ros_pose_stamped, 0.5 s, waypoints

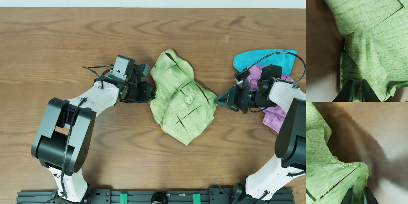R 330 -214 37, 20 70 -69, -14 -67 -72, 10. L 350 24 40, 15 -64 -75, -17 -77 62, 9. Camera 20 36 908, 33 -2 -94, -1 -100 2
right_pose: {position: {x: 0.3303, y: -0.2136, z: 0.0370}, orientation: {x: -0.913, y: 0.105, z: -0.064, w: 0.389}}
right_gripper: {position: 0.0099}
left_pose: {position: {x: 0.3505, y: 0.0237, z: 0.0397}, orientation: {x: 0.935, y: -0.054, z: 0.099, w: 0.337}}
left_gripper: {position: 0.0095}

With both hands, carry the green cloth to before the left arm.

right_pose: {position: {x: 0.3303, y: -0.2136, z: 0.1170}, orientation: {x: -0.910, y: 0.110, z: -0.065, w: 0.393}}
right_gripper: {position: 0.0000}
left_pose: {position: {x: 0.3406, y: 0.0338, z: 0.1297}, orientation: {x: 0.941, y: -0.047, z: 0.083, w: 0.325}}
left_gripper: {position: 0.0000}
